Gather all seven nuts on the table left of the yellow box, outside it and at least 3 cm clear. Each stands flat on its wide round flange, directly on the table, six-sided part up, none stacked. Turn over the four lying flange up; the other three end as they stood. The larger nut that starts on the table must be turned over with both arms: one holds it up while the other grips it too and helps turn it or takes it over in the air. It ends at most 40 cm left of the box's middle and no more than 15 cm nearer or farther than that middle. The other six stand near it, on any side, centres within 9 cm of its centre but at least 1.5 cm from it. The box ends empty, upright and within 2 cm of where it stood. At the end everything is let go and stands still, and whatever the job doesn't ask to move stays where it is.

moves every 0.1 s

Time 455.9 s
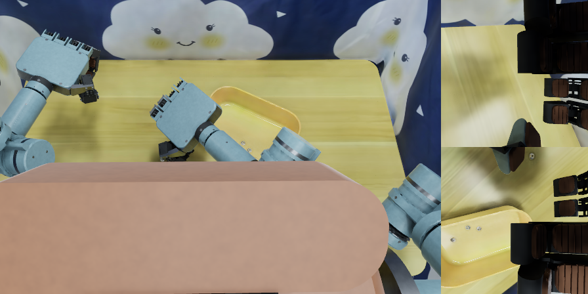C564 R481677345529595509533499406057e575656289 L425669372485599502490496599021e406577315

R512503497496505498518
R513502497497505498508
R512501497497505498500
R512501497496505498500
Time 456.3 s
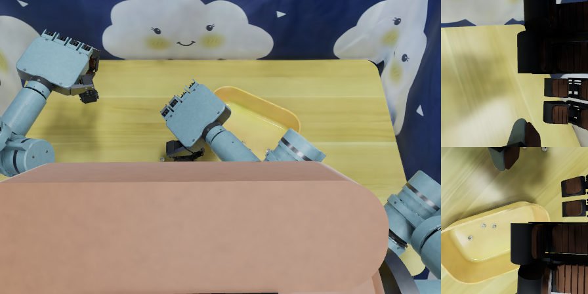C564 R486678344533594503526494404068e574657287 L425669372485599502490496599021e406577315

R511501498497504498500
R511502498497504498518
R512502498497505498518
R513502498497505498507
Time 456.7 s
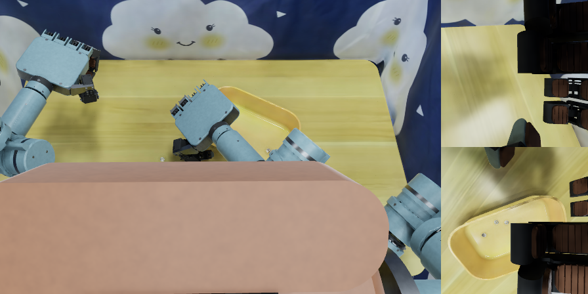C564 R491679343536593496519489402084e574657286 L425669372485599502490496599021e406577315

R513502497496504498500
R512502498496504498500
R510501498497504498500
R511501498497504498518
